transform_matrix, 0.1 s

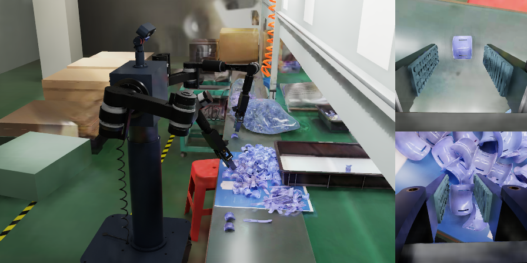R 463 1 40, 52 7 -85, 51 -82 24, 29. L 466 474 62, -20 -3 -98, -16 99 0, 52. Base. Camera 541 -1768 856, -12 93 -34, 99 13 0
right matrix: 0.682 0.511 0.523 0.463 0.561 -0.825 0.074 0.001 0.469 0.243 -0.849 0.040; gripper: 0.029
left matrix: -0.967 -0.159 -0.201 0.466 -0.156 0.987 -0.033 0.474 0.204 -0.001 -0.979 0.062; gripper: 0.052
base: 0.000 0.000 0.000

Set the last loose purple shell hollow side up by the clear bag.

right matrix: 0.686 0.525 0.504 0.458 0.556 -0.825 0.103 0.005 0.470 0.210 -0.857 0.051; gripper: 0.018
left matrix: -0.967 -0.159 -0.201 0.466 -0.156 0.987 -0.033 0.474 0.203 -0.001 -0.979 0.062; gripper: 0.053
